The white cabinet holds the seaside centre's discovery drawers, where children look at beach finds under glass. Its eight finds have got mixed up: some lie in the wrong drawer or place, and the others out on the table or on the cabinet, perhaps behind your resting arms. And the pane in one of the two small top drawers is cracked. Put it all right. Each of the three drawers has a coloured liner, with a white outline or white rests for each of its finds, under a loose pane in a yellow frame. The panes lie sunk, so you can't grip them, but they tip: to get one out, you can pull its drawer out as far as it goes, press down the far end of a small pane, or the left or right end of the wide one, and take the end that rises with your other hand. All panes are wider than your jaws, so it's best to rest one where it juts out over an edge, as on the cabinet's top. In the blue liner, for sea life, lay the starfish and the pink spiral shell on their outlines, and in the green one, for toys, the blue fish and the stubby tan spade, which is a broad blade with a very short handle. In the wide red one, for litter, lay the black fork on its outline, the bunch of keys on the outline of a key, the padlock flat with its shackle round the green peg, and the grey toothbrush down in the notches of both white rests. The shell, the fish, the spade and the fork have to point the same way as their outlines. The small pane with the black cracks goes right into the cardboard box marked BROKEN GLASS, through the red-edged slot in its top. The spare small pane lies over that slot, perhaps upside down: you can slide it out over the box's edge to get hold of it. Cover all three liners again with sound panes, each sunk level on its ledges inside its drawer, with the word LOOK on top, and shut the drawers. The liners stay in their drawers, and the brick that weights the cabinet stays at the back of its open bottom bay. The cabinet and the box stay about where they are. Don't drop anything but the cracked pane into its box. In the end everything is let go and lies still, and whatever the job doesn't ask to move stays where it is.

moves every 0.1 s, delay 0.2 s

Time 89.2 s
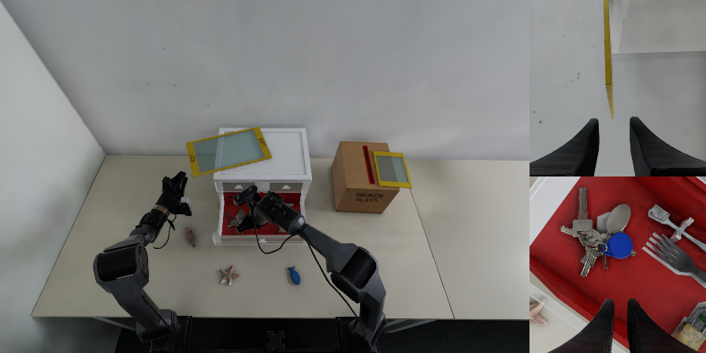C555 R496719356487595527587498549000 L430705391532494595501600506021

R511540502502517500500
R506530496502506500500
R503522490
R503514486
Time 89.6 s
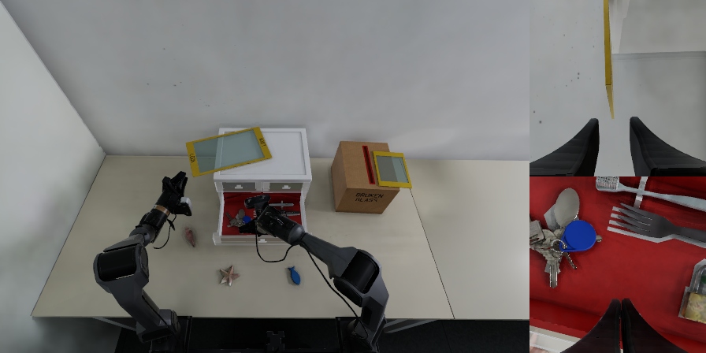C555 R500729355492594532597500524000 L430705391532494595501600506021

R503506485
R503504489
R504505493
R504506497499500497500
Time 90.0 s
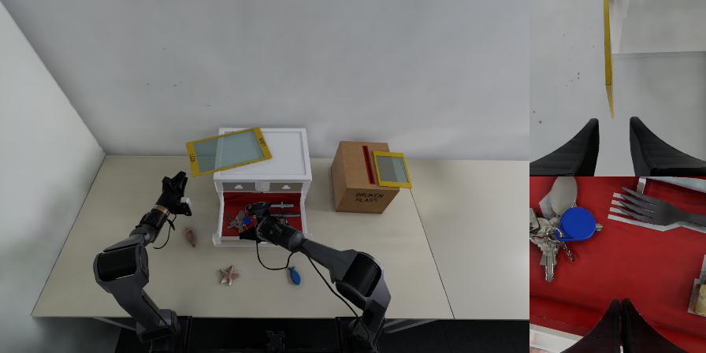C555 R499730351491594533597500524000 L430705391532494595501600506021

R505506498499500497500
R505506498499500497500
R505506498499501497500
R505506498
R504506498
R504505499
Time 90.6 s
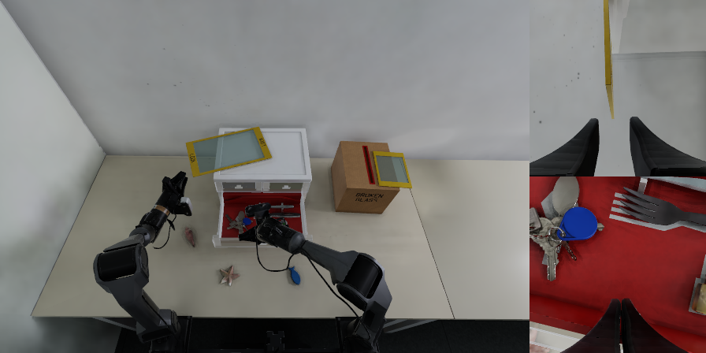C555 R499730350492594533597500524000 L430705391532494595501600506021

R503505499
R502504499
R502504499
R502503499
R501503499
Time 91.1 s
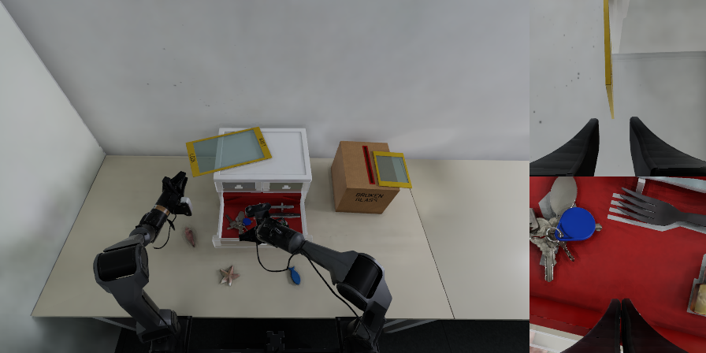C555 R500730350492594533597499524000 L430705391532494595501600506021

R500502500
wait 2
L510499505
L519499510500501500500
L525499515
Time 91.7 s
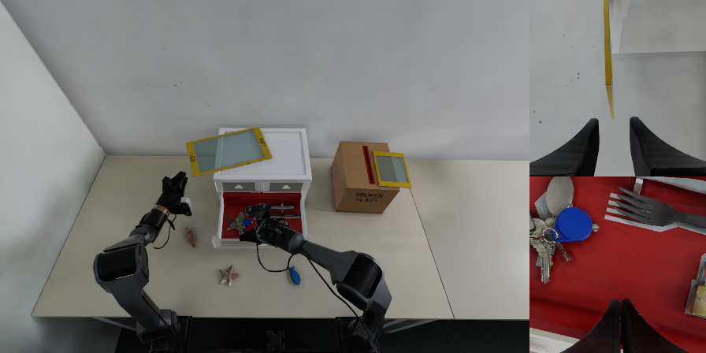C555 R500731350493594533597499524000 L430705392532494595501600506021

L526501518
L522505517
L518507515
L510507510
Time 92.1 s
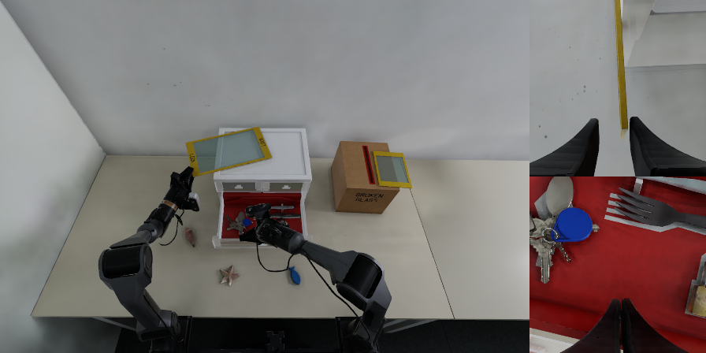C555 R500731350493594533597499524000 L439703396533492594501600508021

L505508506
L502508503
L501507502
L502507502
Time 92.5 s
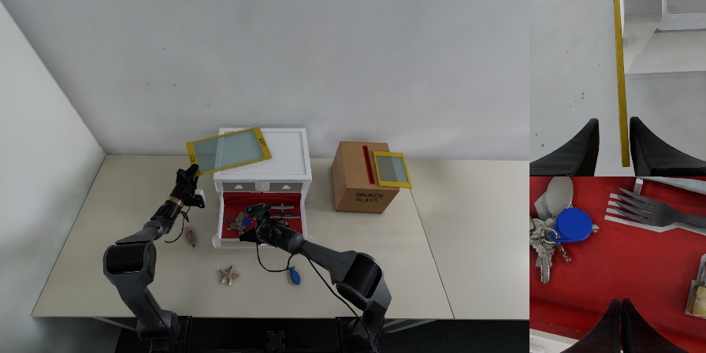C555 R500731350493594533597499524000 L441703398533492594501600508021

L502507502
L501506502
L501503501
hold
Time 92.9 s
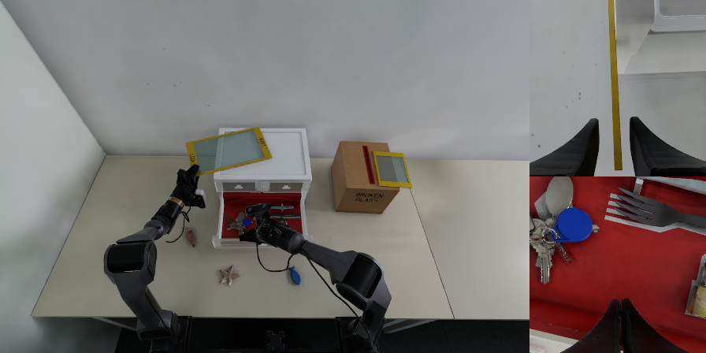C555 R500731350493594533597499524000 L441705399532494594501600506021

hold
hold
hold
R501492506 L500500500500500500478
R503485512 L500500500500500500478
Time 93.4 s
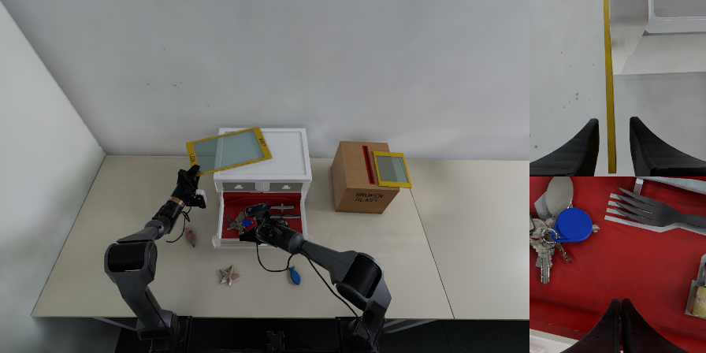C555 R500731350493594533597499524000 L441705399532494594501600506021

R506470510 L500500500500500500493
R509456507500498501500
R529454502499493503500
R548456497497489506500
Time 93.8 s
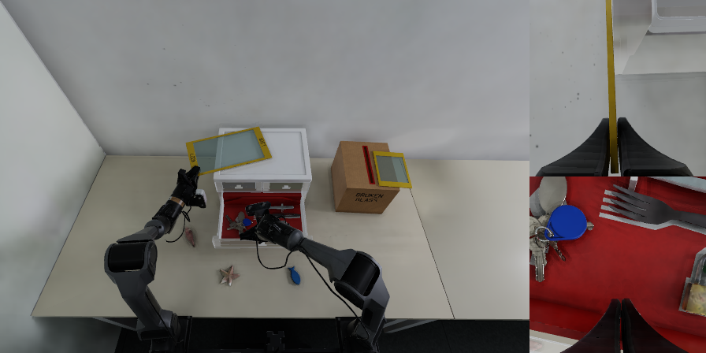C555 R502729351497596528597496524000 L441705399532494594501600506004

R565461494498487509500
R572467491499487510500
R574469490504489512500 L500493500
R574468490508491513500 L500487499
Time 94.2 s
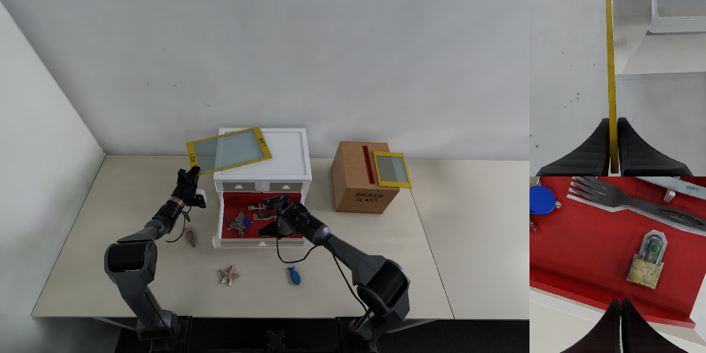C555 R521719347489598519594504534000 L441705399532494594501600506004

R574468491515496512500 L500477499500500499496
R574467492520500512500 L500468499
R576468492526505508500 L500468499
R576468493530509504500 L501469499503501499496
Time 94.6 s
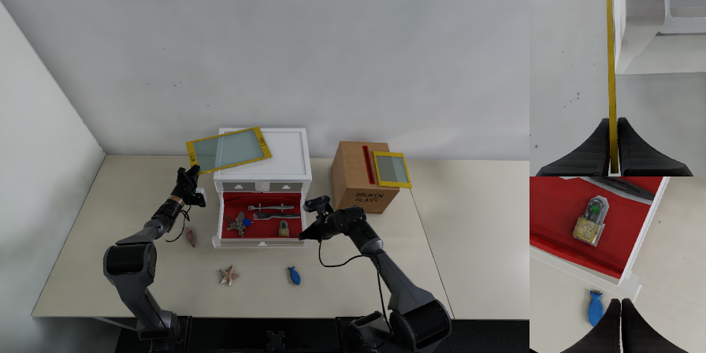C555 R547712342474594524591515539000 L441702399532497595501600503004

R571470493531513498500 L501473499505501498496
R566471495530515494500 L502476498505501498496
R550476497524512492500 L502477498506501498496
R537480499519509491500 L502477498506501498496
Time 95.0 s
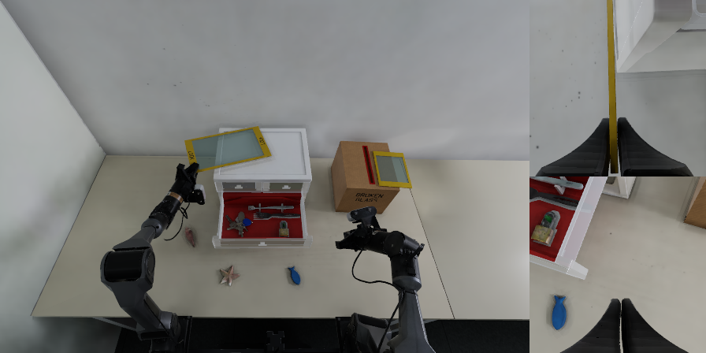C555 R571705338476582551595510529000 L441700399531499595500600501004

R521484500513505493500 L502478499506501498496
R512487501509503494500 L502478499506501498496
R507489502506502495500 L502479499506501497496
R506490501505502496500 L502482499505501497496
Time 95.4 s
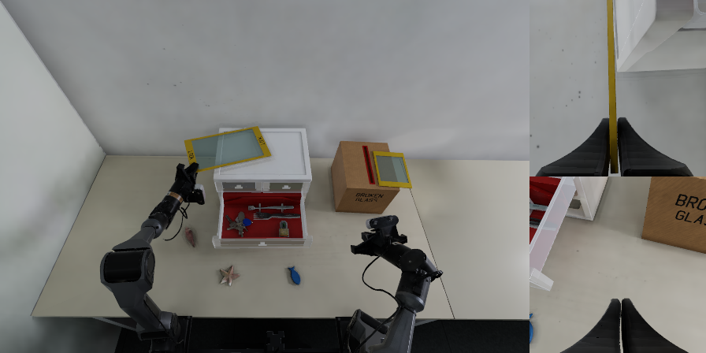C555 R579702337482576562597503524000 L441699399531499595499600501004

R506490501505502496500 L502487499504501498496
R506490501505502496500 L501493499502501498496
R504492502504502497500 L500497500
R504494502503502498500
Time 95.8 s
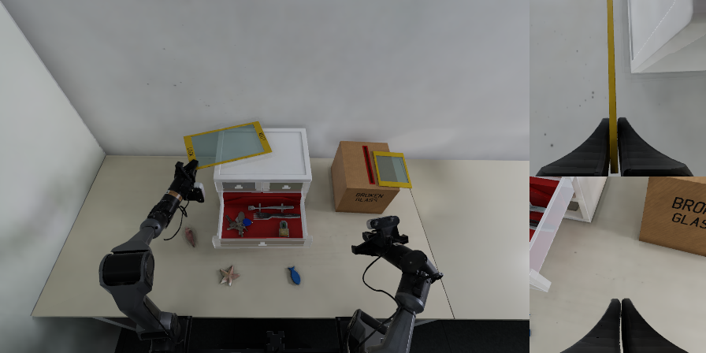C555 R579701337483576563597501524000 L441695399532494595501600505004

R503496502
R501497501
R501498501
hold
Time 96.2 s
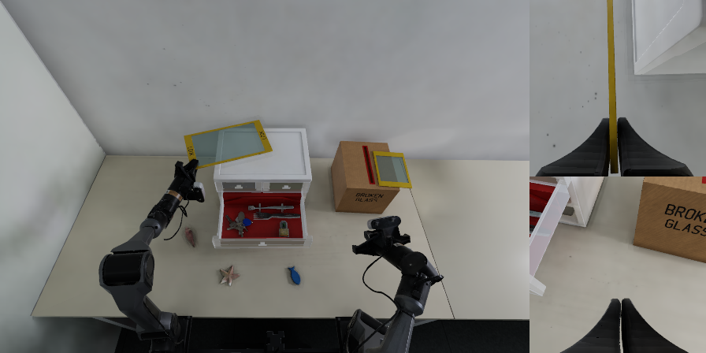C555 R580700338486574565597499522000 L442695399532494594502600506004

hold
L506501489
L511502478499501500496
L519503460497503501496
L526505448497504500496
L530506441497505500496
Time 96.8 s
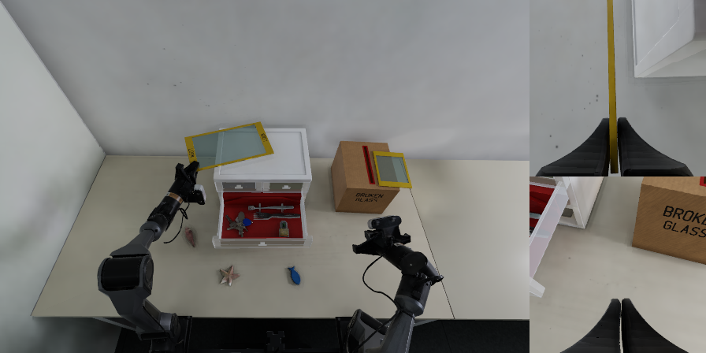C555 R580700338486574566598499522000 L444694393534495594502600505004

L530508439497505501496
L528508439498506501496
L527508439498507501496
L527508439499509501496
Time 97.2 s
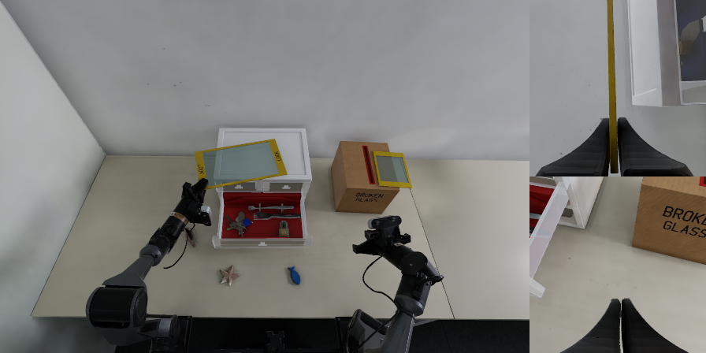C555 R580700338486574566598499522000 L455693372541495591502600505004

L528509439500510500496
L526510444500510500496
L523510449500510501496
L514519470501507506496
